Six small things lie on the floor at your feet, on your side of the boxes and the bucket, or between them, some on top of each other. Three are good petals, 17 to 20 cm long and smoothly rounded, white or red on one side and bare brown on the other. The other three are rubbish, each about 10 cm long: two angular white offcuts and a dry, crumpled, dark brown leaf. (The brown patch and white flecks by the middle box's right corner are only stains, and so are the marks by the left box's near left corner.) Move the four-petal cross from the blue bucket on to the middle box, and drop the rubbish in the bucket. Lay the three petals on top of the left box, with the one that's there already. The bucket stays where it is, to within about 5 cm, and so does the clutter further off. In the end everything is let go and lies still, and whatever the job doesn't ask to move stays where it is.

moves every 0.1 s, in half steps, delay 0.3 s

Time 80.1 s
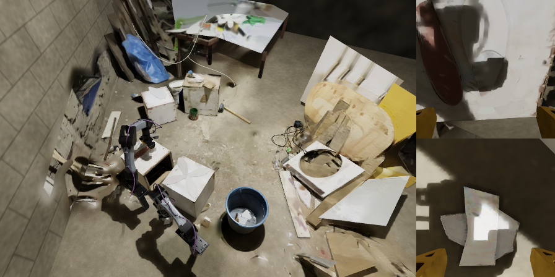C549 R413927413496598522599500517064 L374838521492599489574499433078

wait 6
R493514507502504499500
R485532514503508501500
R484542515503508501500
R492544505
R501542494
R502542492498500497500
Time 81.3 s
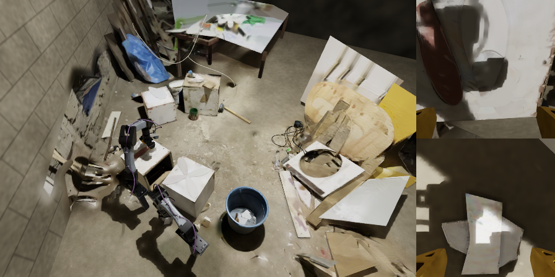C549 R411930416495597523599501515064 L374838521492599489574499433078

R502536492
R504532491
R502526492
R498522494
R500518496
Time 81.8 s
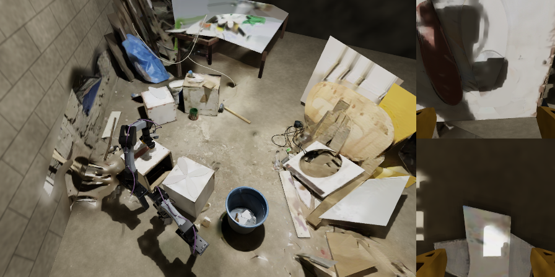C549 R410937416496597523599501513064 L374838521492599489574499433078

R500516493
R500512493
R502510492
R500508493
R500508493
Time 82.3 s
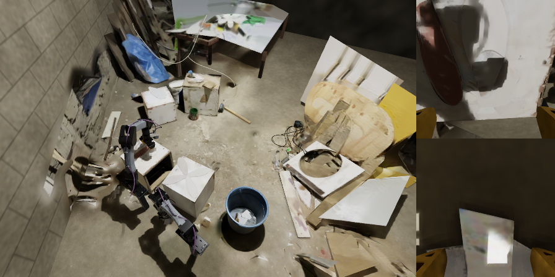C549 R410940416496597523599501513064 L374838521492599489574499433078

R500508493
R500508493
R500506493
R500506493
R502506492
R502506492
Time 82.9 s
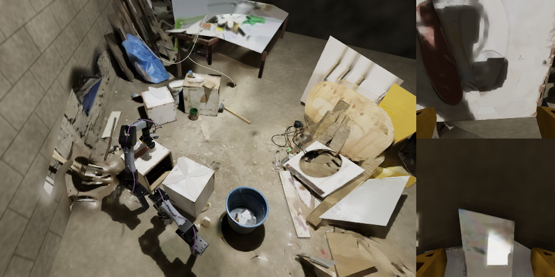C549 R410940416497597524599500513064 L374838521492599489574499433078

R501506494
R501506494
R501504494
R501502494
R501500494
R501500494
R501500494
R501500494498498501495
R501500494498498501495
R503500493498498501492
R506502494497500499492
R506502494497500499492
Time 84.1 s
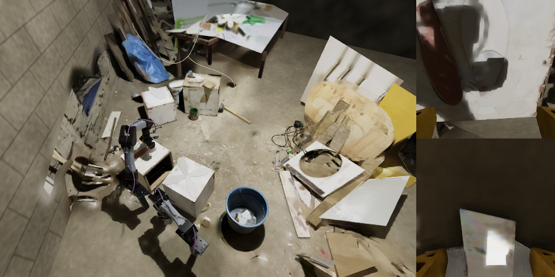C549 R410940416497597524599500513061 L374838521492599489574499433078

R508502495497500499492
R508500495497500499492
R508502495499500498492
R506500494499500498492
R503500498499500498492
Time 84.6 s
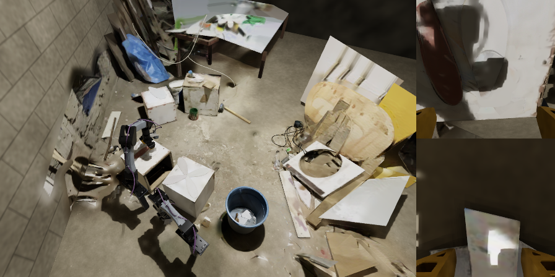C549 R409940416496597524599501514047 L374838521492599489574499433078

R503500498499500498492
R503500498499500498495
R503500498499500498495
R503500498500500500506
hold
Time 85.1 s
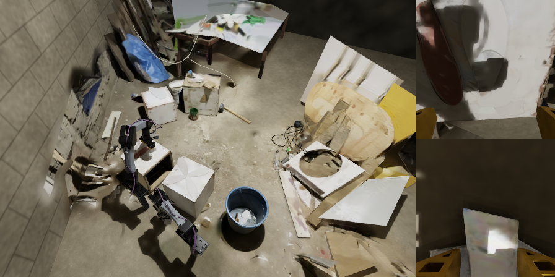C549 R409940416496597524599501514041 L374838521492599489574499433078

hold
hold
hold
R498498501
R496496505503500501500
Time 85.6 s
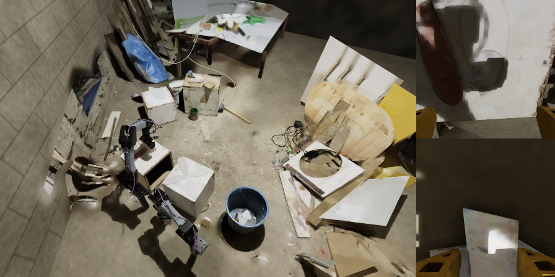C549 R409940416496597524599501514041 L374838521492599489574499433078

R497494502
R497494502500500500500
R499490503
R499486503
R499474503
R497464502
R491448508
R478434521
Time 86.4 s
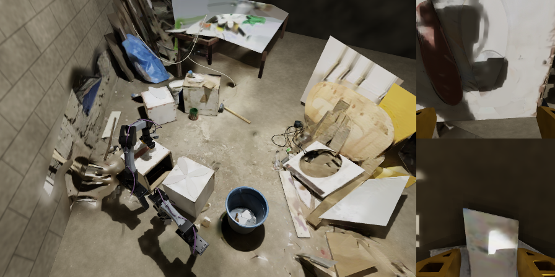C549 R410940415496597524599501514041 L374838521492599489574499433078

R461420539510500508500
R443414555513500513500
R436424564517500515500
R442442558516500514500
R452458547513500513500
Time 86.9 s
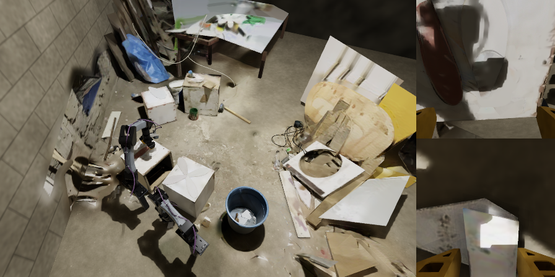C549 R418937408503598517599495514041 L374838521492599489574499433078

R458464543512500511500
R457464544512500511500
R453464546512500511500
R455464545512500511500
R462472538511500510500
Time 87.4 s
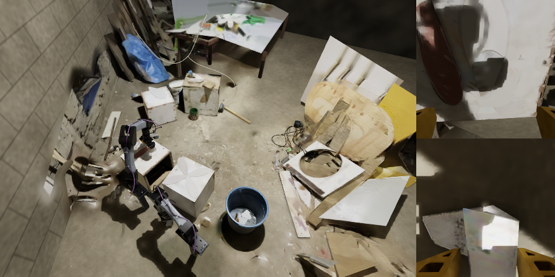C549 R415933410501598519599496514041 L374838521492599489574499433078

R476484525507500507500
R487496513
R496500505
R498502504
hold
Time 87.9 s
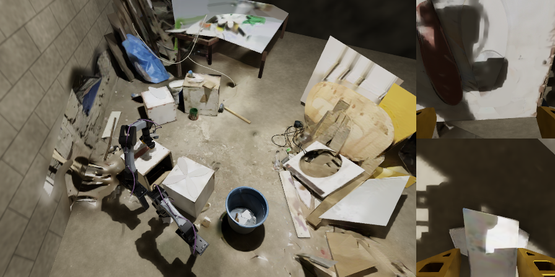C549 R410928415497597523599500514041 L374838521492599489574499433078

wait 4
R517486489500502493500
R535470480499506487500
R560436464497510476500
R577406454496514472500
R593376441496516467500
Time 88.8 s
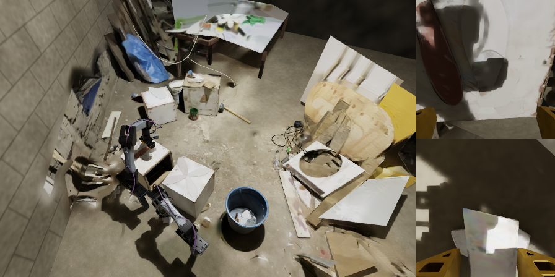C549 R410928415497597523599500513041 L374838521492599489574499433078

R604362429494516464500
R620358420491518463500
R626358415488518463500
R637362414486520464500 L499500503
R646366413485522465500 L499500503503500501500
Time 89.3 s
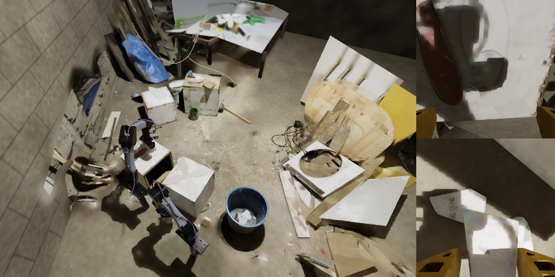C549 R422906407510597521599488508041 L374838521492599489574499433078

R655374419482526468500 L510502489504504502500
R663382425480532472500 L519504474503510505500
R668402441482542478500 L539506431503520508500
R671418449482544483500 L563498401505528508500
R677440462486552485500 L581492371507536507500
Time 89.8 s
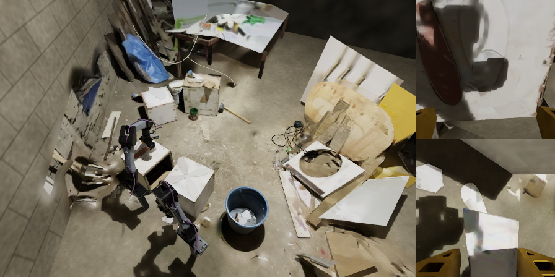C549 R442878396522596516598479497041 L374839520491599488574498433078

R677456469488554489500 L587494360508538505500
R675468482492558491500 L585504350505538504500
R673476490496560493500 L582510344503538501500
R667482499498560497500 L579516344502538496500
R663482518504560500500 L580518343500538493500
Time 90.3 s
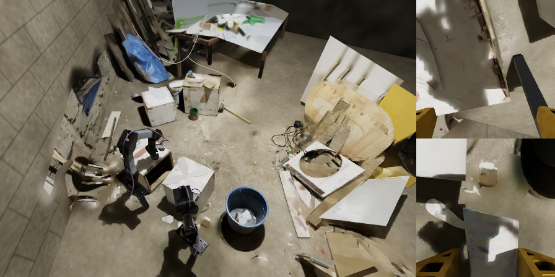C549 R473862398526596507588480456041 L387841493482597487554498416078

R660490525507558503500 L586524340500542488500
R653504517505556508500 L590528335497546483500
R645518512507554515500 L592536331493552478500
R642524515509552518500 L594542330491554475500
R638532512510548520500 L594562330488560474500
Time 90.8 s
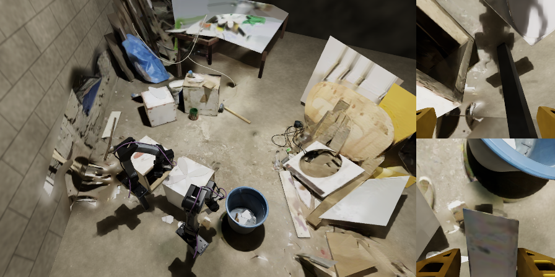C549 R511857403530595501555484418041 L403844460475597494518499402078

R631540509512546519500 L594580330488564477500
R615542506511540517500 L599602345487566475500
R599544504509536518500 L612612359485566472500
R578542503507528515500 L615626378483562473500
R562538501506524513500 L609634388482562476500
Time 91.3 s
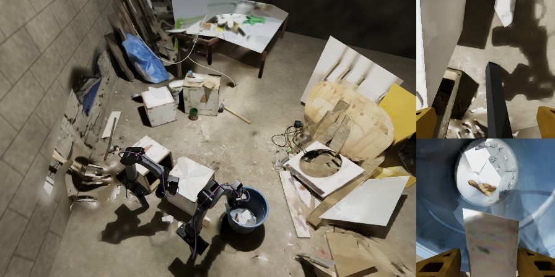C549 R547859408527596502523495403041 L416856426481598502468496405078

R527534495502514511500 L601640401484560479500
R504530491498508511500 L595644407484558479500
R485528488496504512530 L590648415486556478500
R482526490496504512530 L586650419487556480500
R476526484493504516518 L579650427489552479500
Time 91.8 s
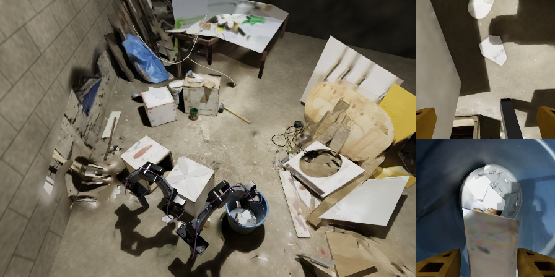C549 R565862410528596504509502400041 L431884406488599504434495425078

R468524480490504518500 L575648431492550479500
R461498475488504522500 L559630444493542481500
R455472469487504525500 L548614453494534483500
R467434478490504518500 L532582465494522487500
R481400488498504511500 L525562472496514490500
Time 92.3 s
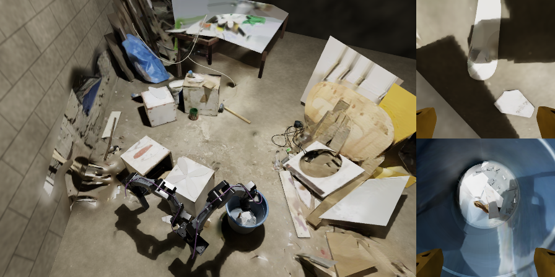C549 R564862409525597502508500400070 L444915393496600501414497449078

R505392508506504498500 L514536481498508494500
R522402519512504490500 L508520486500504496500
R512444511508504495500 L501510490
R498478501 L500510493
R490494495502504506500 L500510493
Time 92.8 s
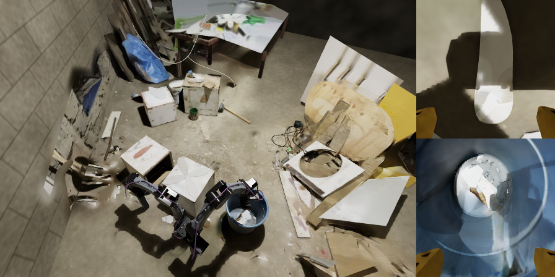C549 R563849409522598500508498400070 L449929388500600499410500457078

R490494495500504504500 L498510494
R491494496500504504500 L498510494
R491494496500504504500 L498510494
R493494497 L500508496
R497494499 L502504496
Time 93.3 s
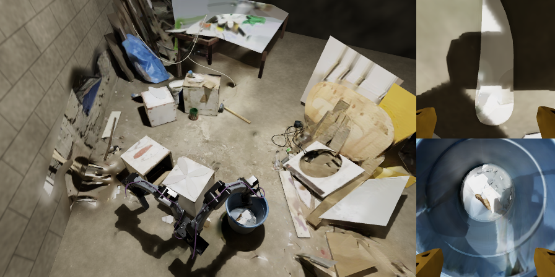C549 R564845410525597502508500400070 L449929388500600499409500458078

R500492500 L505500497
R504492502 L506498498
R504492502
R504496502
hold
